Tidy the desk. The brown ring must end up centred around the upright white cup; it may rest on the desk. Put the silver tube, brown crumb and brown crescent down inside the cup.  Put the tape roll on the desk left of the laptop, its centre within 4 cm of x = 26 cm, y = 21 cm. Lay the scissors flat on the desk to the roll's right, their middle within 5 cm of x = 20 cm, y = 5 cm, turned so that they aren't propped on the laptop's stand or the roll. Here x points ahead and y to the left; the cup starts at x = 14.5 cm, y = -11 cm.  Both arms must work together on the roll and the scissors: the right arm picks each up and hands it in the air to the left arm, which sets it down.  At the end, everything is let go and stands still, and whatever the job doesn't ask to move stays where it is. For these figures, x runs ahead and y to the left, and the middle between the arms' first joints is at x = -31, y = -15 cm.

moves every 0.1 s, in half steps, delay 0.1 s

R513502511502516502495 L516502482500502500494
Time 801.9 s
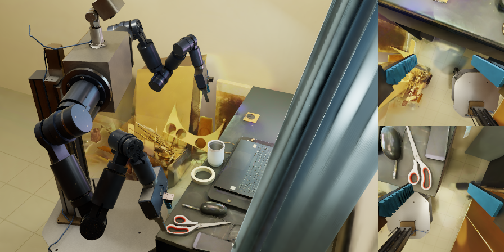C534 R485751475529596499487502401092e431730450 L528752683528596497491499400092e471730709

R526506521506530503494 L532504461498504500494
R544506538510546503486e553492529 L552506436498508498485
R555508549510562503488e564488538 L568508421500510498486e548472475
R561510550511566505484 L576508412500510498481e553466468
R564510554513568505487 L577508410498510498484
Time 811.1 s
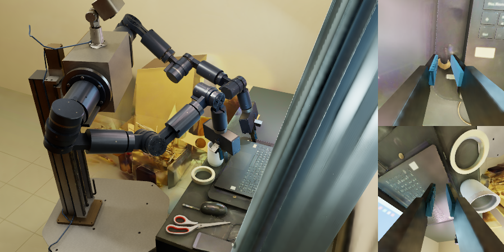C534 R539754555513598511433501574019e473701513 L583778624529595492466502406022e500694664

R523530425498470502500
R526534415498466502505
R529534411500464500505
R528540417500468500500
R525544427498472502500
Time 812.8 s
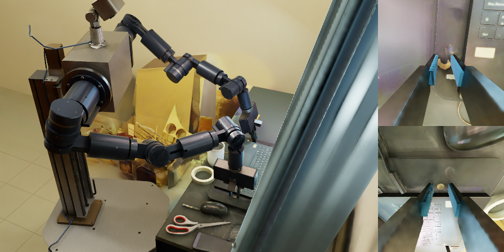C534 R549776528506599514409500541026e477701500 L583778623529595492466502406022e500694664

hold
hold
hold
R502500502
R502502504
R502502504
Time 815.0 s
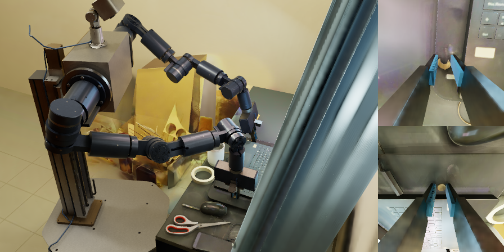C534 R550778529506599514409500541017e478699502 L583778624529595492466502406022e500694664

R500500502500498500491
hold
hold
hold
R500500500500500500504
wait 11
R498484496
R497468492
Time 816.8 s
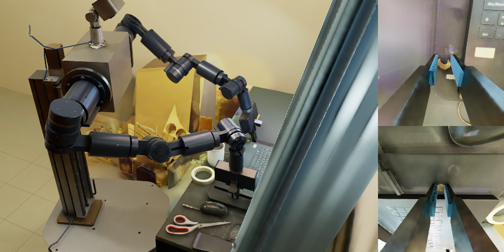C534 R550777529506599513408500540012e478698502 L583778624529595492466502406022e500694664

R497448492
R499432494
R494424523502506498500
R489418551502512498500
R480444578504516498500
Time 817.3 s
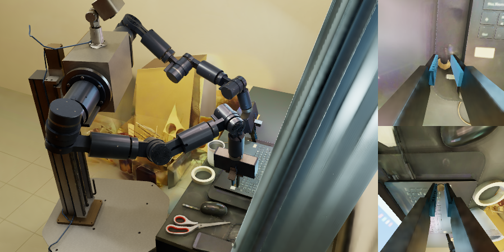C534 R549761532507599514410500544012e478699501 L583778624529595492466502406022e500694664

R476468599506520495500
R472478603506520495500
R472478605506520495500
R472478605506520495500
R474476605506520495500e489484545
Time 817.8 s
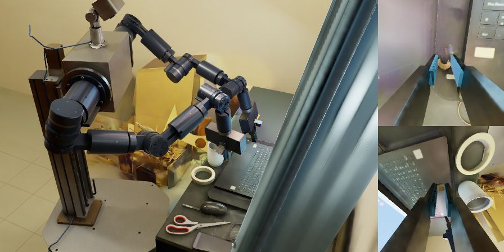C534 R542751559514597517421500561012e475699513 L583778624529595492466502406022e500694664

R474476605504522496500e491476545
R474476605504522496500
R475496593506518495500
R480518578504514496500
R488536541502506500500
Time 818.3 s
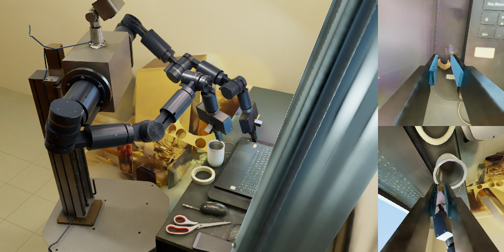C534 R535748586522596518435500576012e471694525 L583778624529595492466502406022e500694664

R499546508
R500530498
R500508498
hold
hold
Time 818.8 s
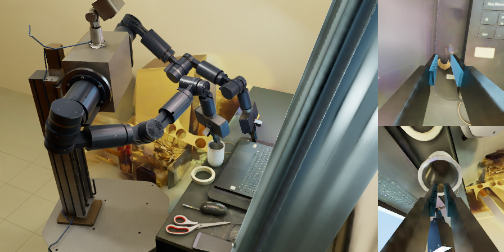C534 R534755589522596519436499577012e470695527 L583778624529595492466502406022e500694664

hold
R500516500
R500530500
R500538500
R498544500
R498546500
R500544500e497508494
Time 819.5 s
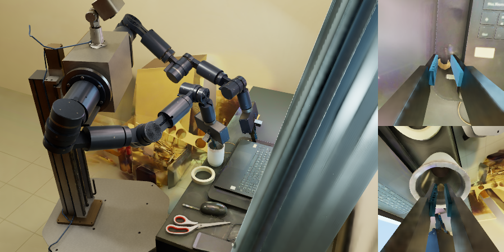C534 R534764589522596519436499577012e468698527 L583778624529595492466502406022e500694664

R500542500e499504494
R500540498
R498520500500502500514
R498504500500502500506
R500500500500500500495
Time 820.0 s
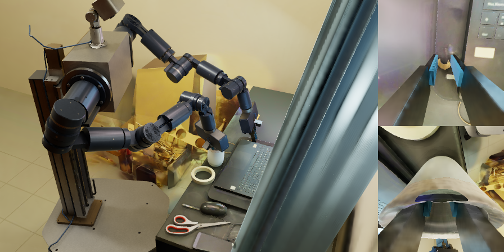C534 R534772589522596518437500577021e467699527 L583778624529595492466502406021e500694664

hold
R500476500
R500452500e522480480
R502418500e530466479
R504396496
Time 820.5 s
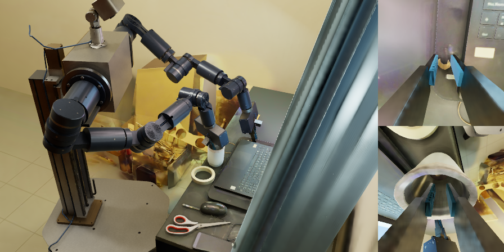C534 R534765590522596519436499577018e470697524 L583778624529595492466502406021e500694664

R487420467492472497507
R469452437483446496507
R466490419480438498500 L500476500
R463514417478434498500 L500454500
R461522415478436496500 L487432493500498502500
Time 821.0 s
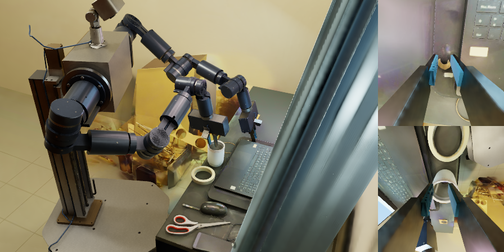C534 R528751576518597514411510544025e476696512 L582775623529595491465502406021e500695665

R459520416479434496500 L476412482500496502500
R461520413480434498505e488542445 L448428465500492504500
R463520415478434498505e483544451 L426446447501488506500
R461522417478434498500 L414464440503488510500
R461520415478434496500 L411470435501490508500
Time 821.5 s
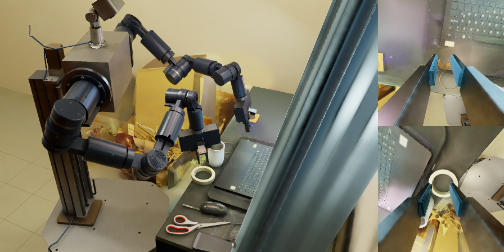C534 R517756553515599504404516477030e474706495 L570756614526596494473501404021e499696663

R461520415479434496500 L411472435501488508500e484502465
R461520415480434498500e475530436 L411474437501488508500e488492461
R461520413478434498500e469530437 L411472435501490508500
R459520416478436496500 L411470435501488508500
R466538427481446496500 L420490442501490508500
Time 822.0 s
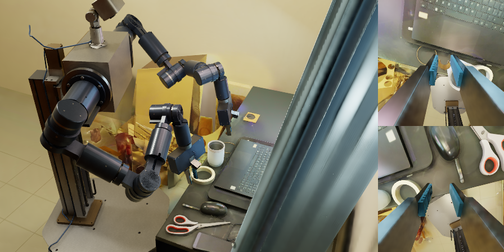C534 R506761531519598494441507420030e469712477 L546749597519598498486500401021e494697652

R474556438486454497500 L430510449501492508500e483494468
R485558467492476501500 L461532470500496504500e495504492
R497556490 L489548493
R500532498 L498530500
R498508498e490510501 L500506500
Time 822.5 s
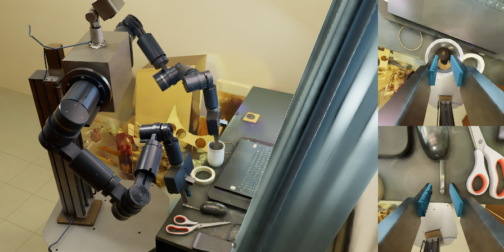C534 R501774520522597491464499407030e462716465 L534755588515599499490500401021e490698646

Re494508503
hold
hold
hold
R500508500500498500489 L502508498
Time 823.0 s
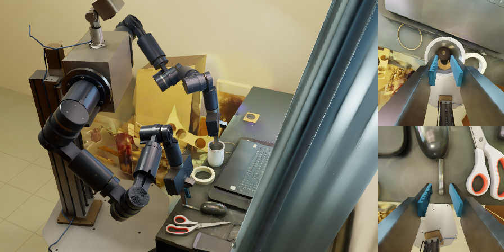C534 R501775520522597491464499407030e461717465 L533755588515599499490501401021e490698646

R498518498500498500489 L506516495
R498522498 L504510498
R498522500
R500512500
R500502498
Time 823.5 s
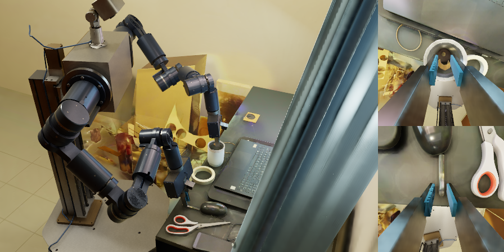C534 R501779520522597491465500406020e460718465 L535757588515599499491501400021e490698646

hold
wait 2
R502512500 L498520498
R502526498 L496538496
R500516498500500500480 L496548498
R500504498500500500480 L498550500
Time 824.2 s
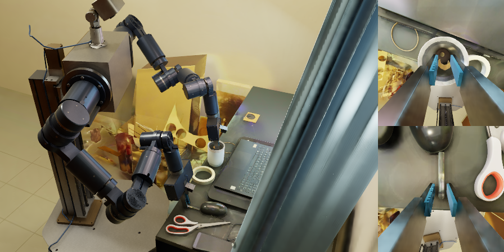C534 R501782520522597491465499406015e459719464 L534762587515599499490500400021e489700646

R500500500500500500492 L498548500
R500498500500500500492 L500546500
R500500500500500500492 L500526500500498500514
L500506500500500500506
R492480503 L500500500500500500495
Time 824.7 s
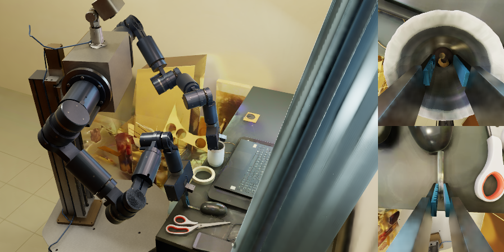C534 R501782520522597491465500406009e459719464 L534772587515599499491500400030e487704647

R486458505
R490430505 L500480500
R493408509502502500492 L500458500
R514416541515524505492 L500428500
R533430571527542511492 L500406500
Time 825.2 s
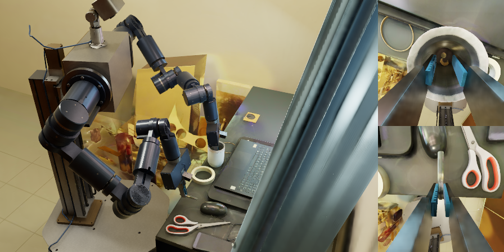C534 R499767522521598492460501408009e463716468 L534766587516599499491501400027e489702647

R541446586533548513492 L517418526502510504523
R543460592536552514492e515502573 L532438555503520508523
R546464594536552514492e509504573 L546482578503524512540
R546464596536554514492 L553518589503530514536
R546464594536554514492 L551530589503528514524
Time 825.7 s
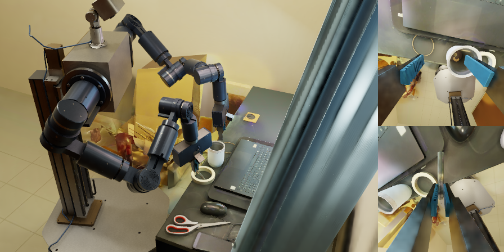C534 R511754545510598517420518442009e469714485 L541752600508600500473502404078e496694653

R546464596536554514492 L549534586503526512506e529478551
R546464594536554514492 L532550557503516508500e515494533
R548464594536554514492 L517564528500506504500
R548464594536552514492e490504557 L505570510
R546464594535552512492e486506556 L500570502
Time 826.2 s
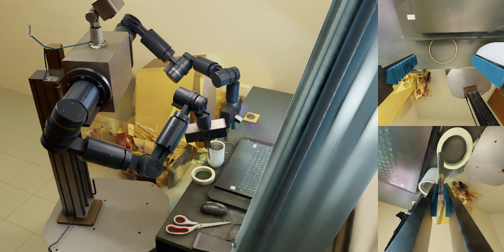C534 R524744571513589544401515499009e470712498 L550765615500600500457500410092e500692662

R543472590535552512492 L498562500
R542482582533548513492 L498552500
R525512550519528508492 L500528500
R508540521506510501492 L500506500
R503528508
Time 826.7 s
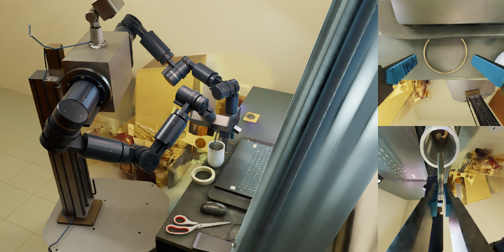C534 R534741591525577559408500539009e466714509 L550778616499600501458500409092e498696661

R500506502e505500487
Re509496487
hold
hold
hold
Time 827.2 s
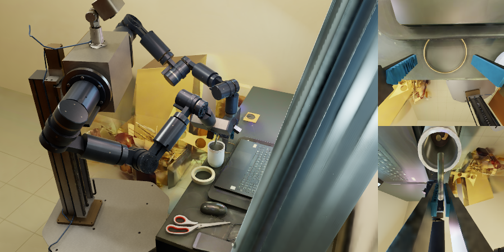C534 R534744591526577558408500540009e465716508 L550778616499600501458500409092e498696661

R499516494 L500518496
R499534488 L499536494
R499542492 L500522496
R500540498
R498540500e496508484
R498542500e496508482
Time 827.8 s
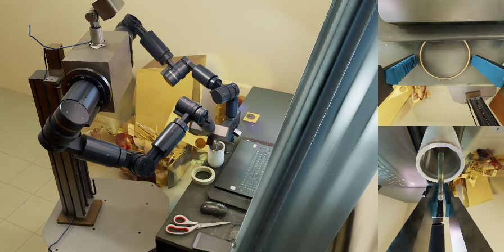C534 R534752590526577559408500540009e463719506 L550782615499600501458500409092e498696659

R500542498
R500538498
R500522498
R500506500
hold
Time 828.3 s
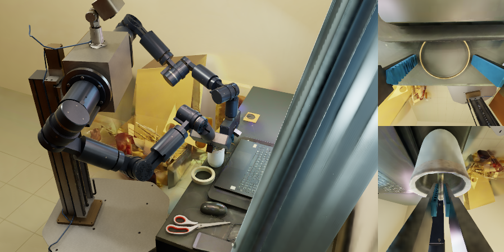C534 R534760590526577559408500540009e461721504 L550782615499600501458500409092e498696659

hold
hold
L500504500
L500506500
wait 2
L500502500
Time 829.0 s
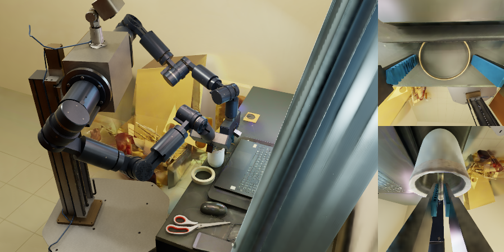C534 R534760590526577559408500540009e461721504 L550783615500600500458500409092e498696659

L500504500
hold
L500504500
L500504500
L500504500
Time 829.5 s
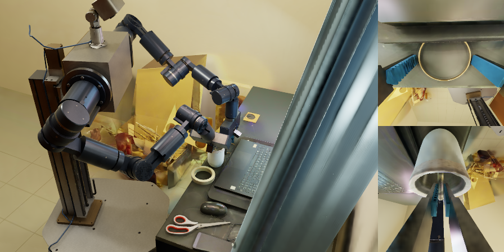C534 R534760590526577559408500540009e461721504 L550784615500600500457500410092e498696658

L500500500
L500500500
L498500502
hold
hold
hold
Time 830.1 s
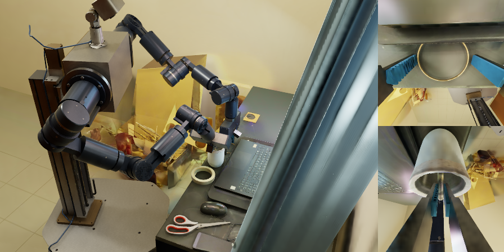C534 R534760590526577559408500540009e461721504 L550783615500600500457500410092e497696658

hold
R502512500 L500500502500502500493
R502524500 L500502500502502500493
R500514500500500500514 L500502500502500500490
R500502500500500500512 L502498500500500500491
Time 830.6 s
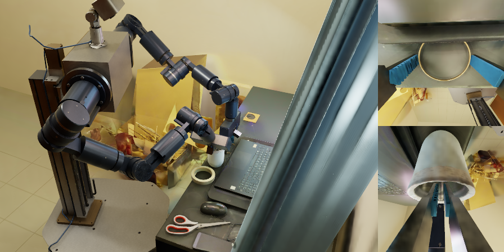C534 R534763590526577559408500540013e461721504 L550784615500600501457501410085e497696658

L500500500500502500495
R500500500 L500500500500502500495
R500476500e515490488 L488498505500500500495
R500452500e521482486 L479496508500500500505
R494434481498514502500 L475498515
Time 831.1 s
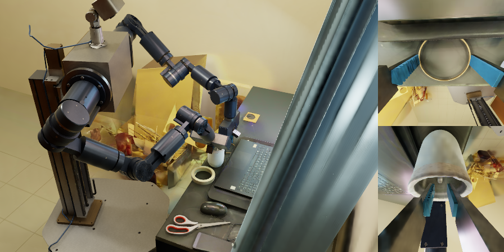C534 R534760590526577559408500540021e461721503 L548783615500600500456500410083e497698660

R488422465498530502500 L477494512
R482466442496550502505 L483468510
R474512424494566505505 L489444507
R468530419495568507510 L496418502
R468532419495568507509 L500400502
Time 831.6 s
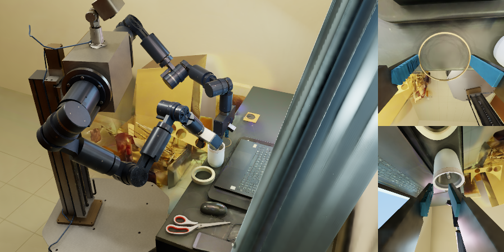C534 R530751576545579541435498576029e455726502 L543774617500600501456501410083e497703666

R470534419493568507500 L502392498
R468532421495568507500 L499390494
R473546434496556504500 L490410461500494500500
R479562448494544505500 L479430430500488500500
R487562471496524502500 L471460408500488498500
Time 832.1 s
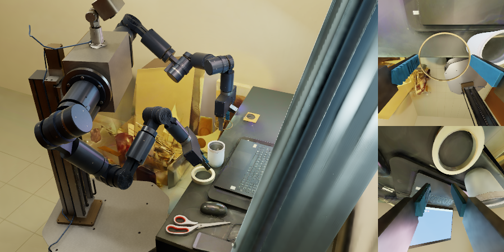C534 R522762554555584505491499600034e441734507 L542748612500600501460501408083e500691661

R495556494 L465488397500486500500
R498532498 L468506401500486500500
R498508498e507500489 L471516408500488498500
Re513498491 L482532445
L494542481
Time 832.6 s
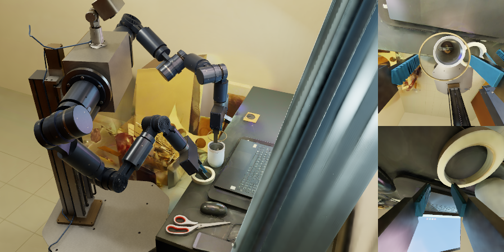C534 R521771553555584501497500600034e437736505 L534748588500600501472501404083e494681643

L500526496
L498506498
hold
Le507494505
Le507492505
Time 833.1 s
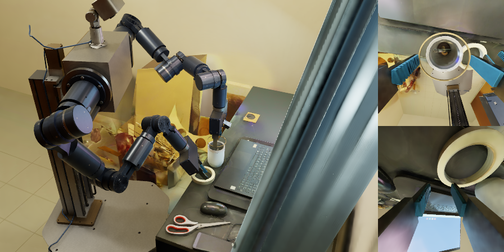C534 R521771553555584501497500600034e438736505 L533752587500600501472501404083e493682641

hold
hold
hold
hold
hold
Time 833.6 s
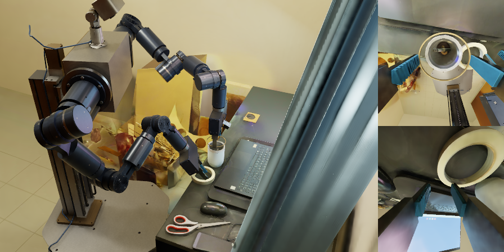C534 R521771553555584501497500600034e438736505 L533752587500600501472501404083e493681641

hold
L502508500
L504516500
L502516500
L500516502
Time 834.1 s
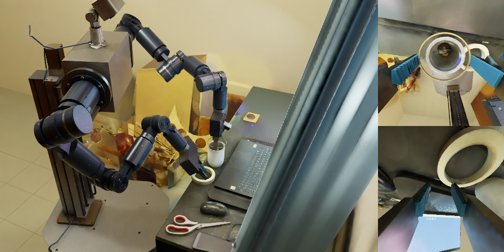C534 R521771553555584501497500600034e438736505 L534754587500600501473501404083e493681641

L500510500
hold
hold
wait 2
L498506498
L498510496
